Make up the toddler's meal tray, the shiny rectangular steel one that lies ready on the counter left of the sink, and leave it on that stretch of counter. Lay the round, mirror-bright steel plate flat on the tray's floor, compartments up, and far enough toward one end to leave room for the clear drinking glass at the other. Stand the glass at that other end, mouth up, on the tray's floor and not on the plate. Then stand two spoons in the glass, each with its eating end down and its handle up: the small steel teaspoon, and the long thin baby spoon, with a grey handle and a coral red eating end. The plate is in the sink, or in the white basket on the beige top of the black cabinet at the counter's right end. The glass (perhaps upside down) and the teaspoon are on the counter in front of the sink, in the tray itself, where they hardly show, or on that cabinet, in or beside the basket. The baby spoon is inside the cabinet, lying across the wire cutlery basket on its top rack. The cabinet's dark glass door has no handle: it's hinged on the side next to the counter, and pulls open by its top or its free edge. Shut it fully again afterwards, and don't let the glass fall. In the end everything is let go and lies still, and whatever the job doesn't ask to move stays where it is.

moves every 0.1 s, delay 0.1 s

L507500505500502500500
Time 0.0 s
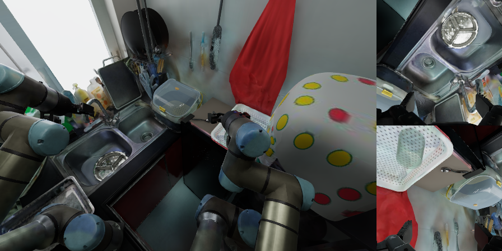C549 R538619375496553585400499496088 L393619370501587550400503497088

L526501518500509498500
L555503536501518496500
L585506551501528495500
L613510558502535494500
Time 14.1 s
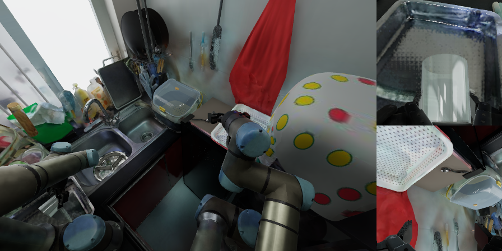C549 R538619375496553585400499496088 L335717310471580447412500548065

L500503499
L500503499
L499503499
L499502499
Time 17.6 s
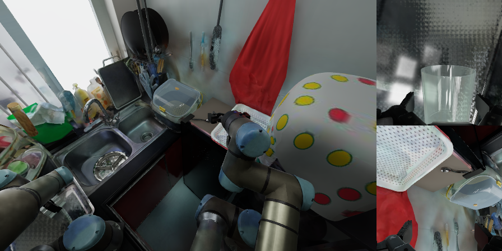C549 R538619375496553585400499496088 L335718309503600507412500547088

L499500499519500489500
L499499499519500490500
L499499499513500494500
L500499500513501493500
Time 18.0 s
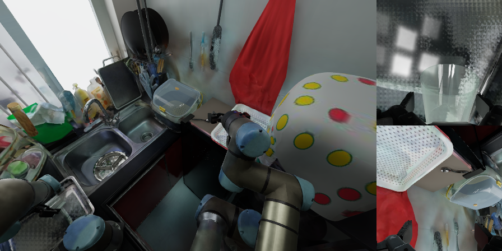C549 R538619375496553585400499496088 L334718309515594530412500547088

L499499500514500492500
L499499499519500489500
L499499499518500490500
L500500499512501493500
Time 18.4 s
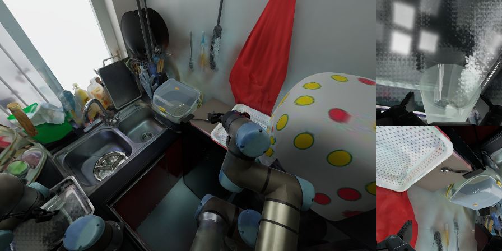C549 R538619375496553585400499496088 L334718309525584548412500547088

L499500499512500493500
L500500500514500492500
L499500499512500493500
L500500500505501497500
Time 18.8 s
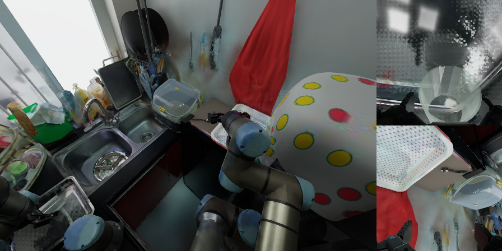C549 R538619375496553585400499496088 L334718309532572561412500547088

hold
hold
hold
L500500500500500501460
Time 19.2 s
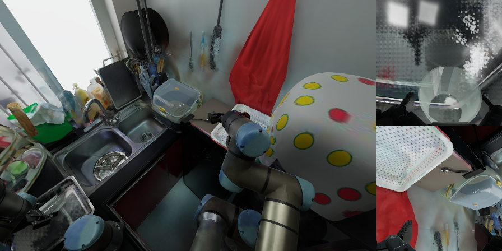C549 R538619375496553585400499496088 L334718308533572561412500547088

L500500500500500500460
L500500500500500500460
L500500500500500500460
L500500500500500500460
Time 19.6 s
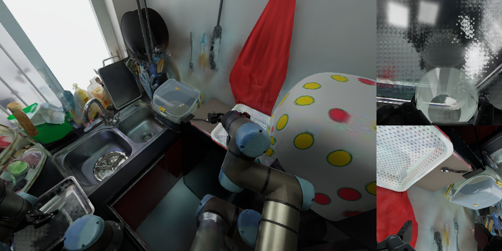C549 R538619375496553585400499496088 L334718308533572561412500547069

L500500500500500500460
hold
hold
hold
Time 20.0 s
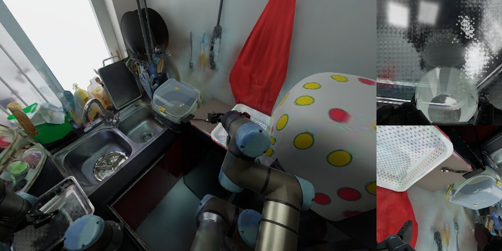C549 R538619375496553585400499496088 L334718308533572561412500547069

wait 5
L500489500493499504490
L500478500486498507490
L502476503481497509490
L503483505481497508490
L504491507481498508490
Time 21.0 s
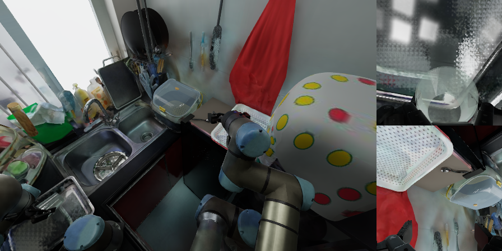C549 R538619375496553585400499496088 L334711309524586546411502545069

L504493508481498509490
L505496508481498509490
L505495508481498509490
L505496508481498509490
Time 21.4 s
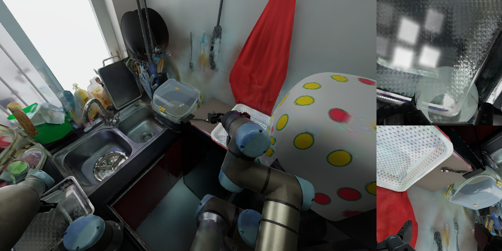C549 R538619375496553585400499496088 L336709312514596523409503542069

L505496509481497509490
L504496509481497509490
L504496508481498508490
L504497508481498508490
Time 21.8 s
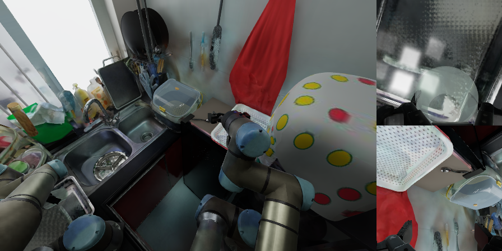C549 R538619375496553585400499496088 L337708315503600499408503538069

L504498508482498508490
L502499506488498506490
L502499505489499505490
L502500504488498505490
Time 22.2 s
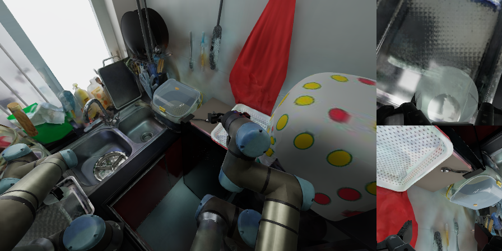C549 R538619375496553585400499496088 L338707318496598481407503536069

L503499505487499506490
L502500504489498506490
L502499504490499505490
L502500505490499505490
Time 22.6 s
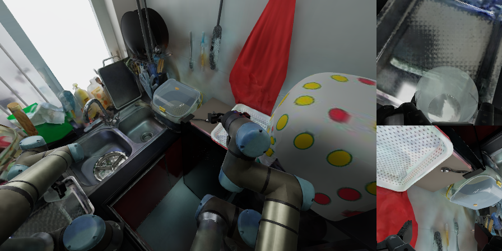C549 R538619375496553585400499496088 L339707320490593466406502533069

L502499504491499504490
L502499503492499504490
L501499502492499503490
L501500503493499503490
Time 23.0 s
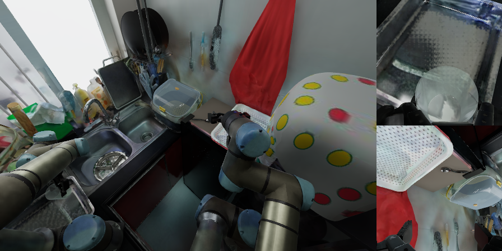C549 R538619375496553585400499496088 L340707321486588455405501532069

L501500503494499503490
L502499502495499503490
L501499502494500502490
L501500501496500501490
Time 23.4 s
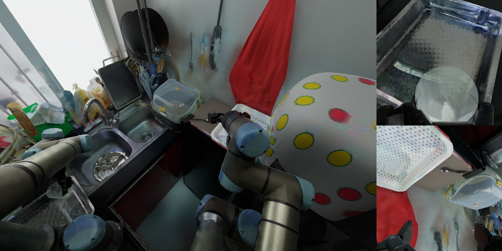C549 R538619375496553585400499496088 L340707322484584449405501531069

L501500501496500502490
L501500501496499502490
L501499502494499503490
L501499502495499502490
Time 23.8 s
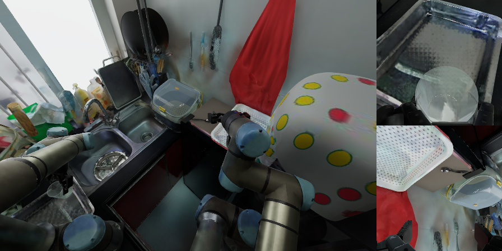C549 R538619375496553585400499496088 L340707323482581444405501531069

L501499502495499502490
L501500502495499502490
L501500502495500502490
L501500501495500502490
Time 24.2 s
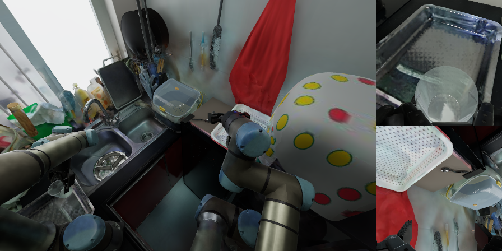C549 R538619375496553585400499496088 L341706324481577439405500530069

L500499501497500502490
L500500500
hold
hold
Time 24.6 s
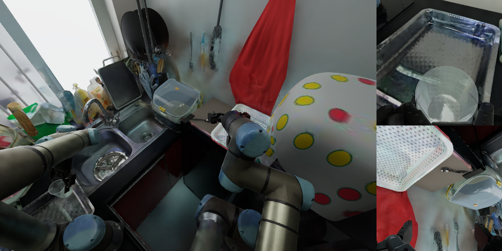C549 R538619375496553585400499496088 L341706324480575437405499530069

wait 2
L500502500
L500504500
L500506500
L500506499
L500506499
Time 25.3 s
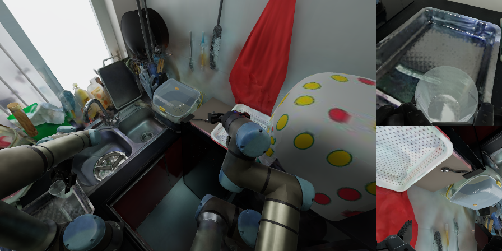C549 R538619375496553585400499496088 L341708324480575437405499530069

L500505500
L500504500
L500503500
L500503499
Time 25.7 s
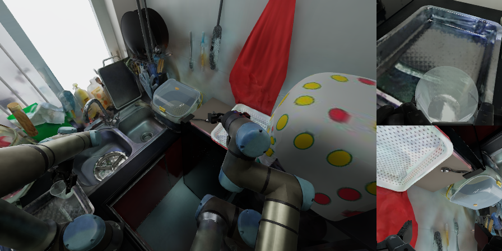C549 R538619375496553585400499496088 L341709324480575437405499530069

L500504499
L500504499
L500504500
L500503500
